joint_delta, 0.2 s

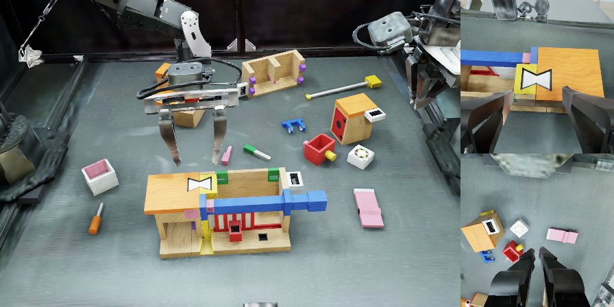R joints 12 -36 40 -2 78 8, -35 -279 188, 2 11 -99, -99 -10 -3, 4. L joints 8 12 18 -47 70 112, -94 79 123, -69 -6 -72, -10 99 1, 50. Camera -562 8 586, 72 3 -70, 1 -100 -3

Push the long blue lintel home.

R588536522462406551496 L505442531521493426501
